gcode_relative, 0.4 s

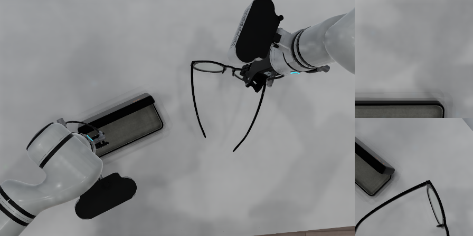R 427 -168 152, 25 25 -94, 83 -55 7, 3. L 357 157 60, 24 7 -97, -28 96 0, 19. Camera 150 12 924, 26 -5 -96, -17 -98 0

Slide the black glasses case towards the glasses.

T1 G91 G1 X0.0 Y0.0 Z0.0 A0.0 B0.0 C0.0 S0.0
T2 G91 G1 X5.6 Y1.2 Z-18.3 A0.0 B-0.1 C0.0 S18.0
